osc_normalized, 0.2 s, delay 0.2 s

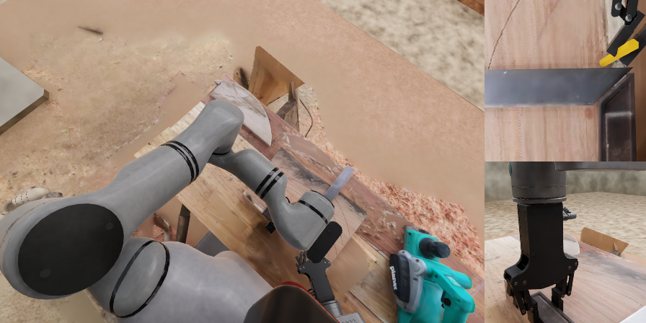R 205 -76 74, 55 75 -38, 81 -59 1, 6. L 206 39 54, -1 -1 -100, -100 2 1, 30. Camera 126 122 721, 21 17 -96, 68 -74 2

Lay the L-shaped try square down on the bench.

[-0.023, 0.002, 0.000, 0.000, 0.000, 0.000, 1.00, 0.000, 0.000, 0.000, 0.000, 0.000, 0.000, 1.00]
